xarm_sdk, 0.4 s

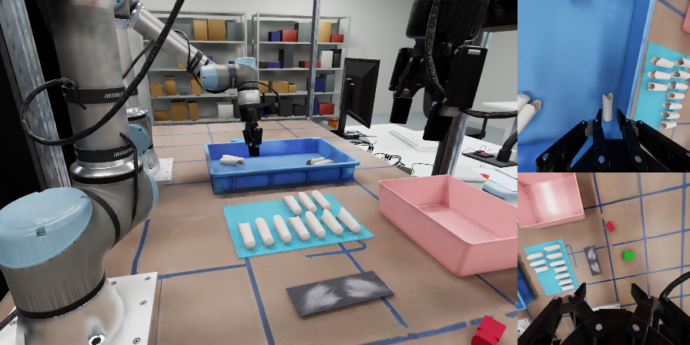R 496 -461 350, -7 1 -100, -21 -98 0, 87. L 420 201 111, 4 -27 -96, 17 -95 27, 32. Camera 213 -791 448, 20 90 -37, 98 -22 1
right.set_servo_cartesian([495.6, -461.2, 350.0, 180.0, 4.1, -11.9])
right.set_gripper_position(846)
left.set_servo_cartesian([420.5, 201.4, 111.2, 164.1, 0.4, 10.2])
left.set_gripper_position(309)

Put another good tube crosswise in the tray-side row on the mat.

right.set_servo_cartesian([495.7, -461.0, 350.1, 180.0, 4.1, -11.9])
left.set_servo_cartesian([421.1, 195.0, 89.7, 164.2, 0.2, 10.2])
left.set_gripper_position(305)
